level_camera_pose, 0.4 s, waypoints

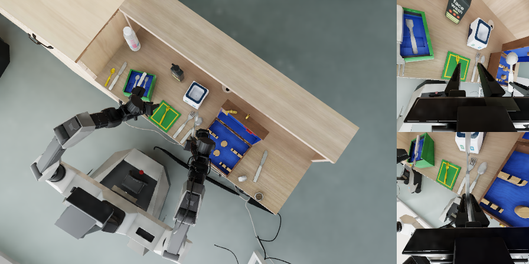R -23 1348 130, -22 75 62, 91 39 -15, 7. L -200 1340 289, 58 70 42, 81 -48 -33, 35. Camera 1499, 0 99 12, 100 0 0
R494837283478575562591539485007 L450835322558570542581452467035

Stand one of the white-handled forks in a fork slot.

R527844260520586547584510447000 L427846349527581552591496460036
